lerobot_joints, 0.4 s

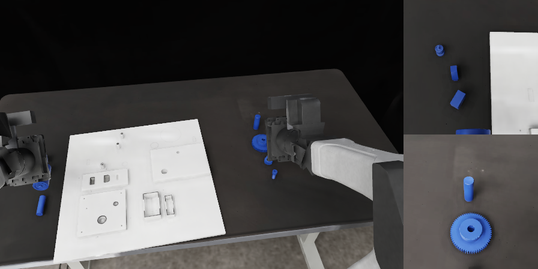R joints 0 83 43 1 0 0, 376 -253 85, 78 0 -63, 0 -100 -1, 33. L joints 12 89 53 -10 6 6, 381 321 85, 70 5 -72, 7 -100 0, 30. Camera -117 0 707, 68 -9 -73, -14 -99 -1
{"right_j1.pos": -0.5, "right_j2.pos": 83.1, "right_j3.pos": 43.0, "right_j4.pos": 1.1, "right_j5.pos": -0.2, "right_j6.pos": 0.1, "right_grip.pos": 44, "left_j1.pos": 12.0, "left_j2.pos": 89.2, "left_j3.pos": 53.2, "left_j4.pos": -10.3, "left_j5.pos": 5.7, "left_j6.pos": 5.8, "left_grip.pos": 40}

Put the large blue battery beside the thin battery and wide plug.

{"right_j1.pos": -0.5, "right_j2.pos": 83.1, "right_j3.pos": 43.0, "right_j4.pos": 1.1, "right_j5.pos": -0.2, "right_j6.pos": 0.1, "right_grip.pos": 44, "left_j1.pos": 20.7, "left_j2.pos": 95.7, "left_j3.pos": 59.1, "left_j4.pos": -8.7, "left_j5.pos": 12.5, "left_j6.pos": 13.3, "left_grip.pos": 0}
